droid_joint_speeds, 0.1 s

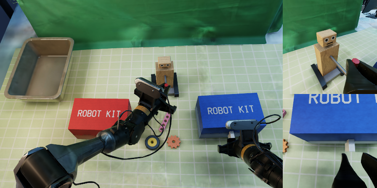R joints 28 70 -26 -32 23 50, 256 -220 75, 53 4 -85, 7 -100 -1, 34. L joints -41 103 -53 -20 -29 15, 408 4 161, 82 -48 -30, -51 -86 -1, 11. Camera -2 5 851, 49 10 -87, 5 -100 -8

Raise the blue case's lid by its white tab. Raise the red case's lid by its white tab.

[0.00, 0.00, 0.00, 0.00, 0.00, -0.01, 0.66, -0.07, 0.09, 0.00, -0.08, -0.09, 0.03, 1.00]
